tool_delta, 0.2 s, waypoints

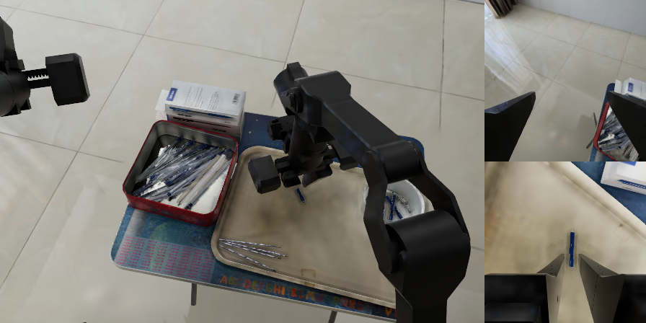R 106 684 394, 0 100 -1, 95 0 31, 16. L -307 447 419, -18 66 73, 97 2 22, 86. Camera 719, 0 84 54, 100 0 0

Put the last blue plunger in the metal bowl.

R500500500500500500501 L500500500
